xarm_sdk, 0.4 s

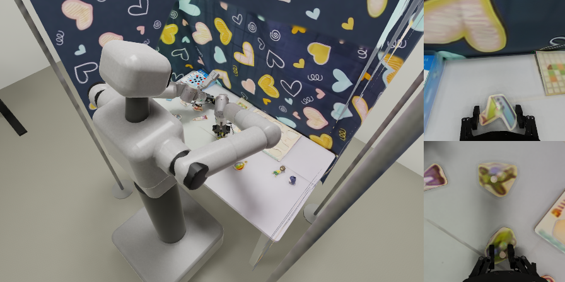R 419 19 20, 18 12 -98, 64 -77 2, 21. L 576 211 16, 74 -2 -67, -2 -100 0, 59. Camera -247 -557 1118, 43 42 -80, 70 -72 0
right.set_servo_cartesian([418.7, 18.9, 20.4, 179.0, -12.4, 40.0])
right.set_gripper_position(259)
left.set_servo_cartesian([576.2, 211.5, 16.0, 179.8, -47.9, -1.0])
left.set_gripper_position(722)

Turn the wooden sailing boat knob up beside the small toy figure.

right.set_servo_cartesian([418.9, 18.9, 26.1, 181.2, -13.1, 39.1])
right.set_gripper_position(268)
left.set_servo_cartesian([574.1, 210.4, 20.4, 176.5, -47.6, 1.3])
left.set_gripper_position(229)
